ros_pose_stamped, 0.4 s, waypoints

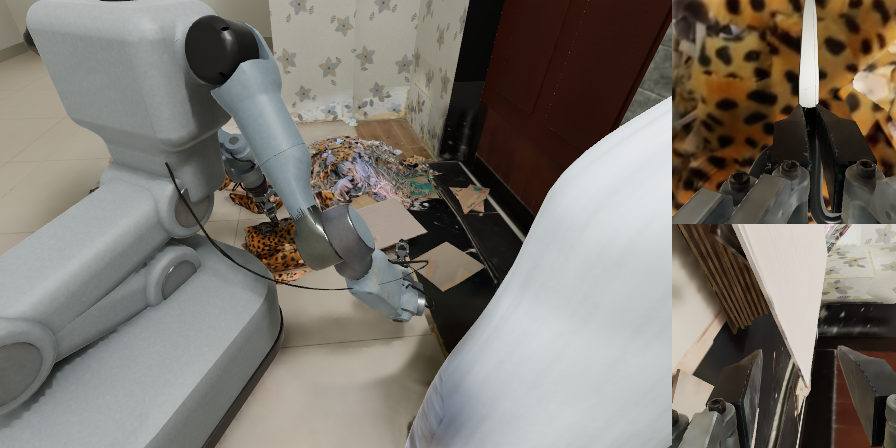R 368 -470 104, 95 24 -22, 22 5 98, 43. L 266 -71 135, 22 -16 -96, -57 -82 0, 7. Camera -519 -644 869, 72 33 -61, 42 -91 0
right_pose: {position: {x: 0.3677, y: -0.4698, z: 0.1038}, orientation: {x: 0.483, y: 0.615, z: 0.492, w: 0.383}}
right_gripper: {position: 0.0428}
left_pose: {position: {x: 0.2659, y: -0.0708, z: 0.1351}, orientation: {x: 0.946, y: -0.294, z: 0.132, w: 0.042}}
left_gripper: {position: 0.0073}

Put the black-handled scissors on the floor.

right_pose: {position: {x: 0.3676, y: -0.4700, z: 0.1037}, orientation: {x: 0.482, y: 0.615, z: 0.493, w: 0.383}}
right_gripper: {position: 0.0415}
left_pose: {position: {x: 0.2781, y: 0.0798, z: 0.1279}, orientation: {x: 0.930, y: -0.339, z: 0.121, w: 0.078}}
left_gripper: {position: 0.0000}
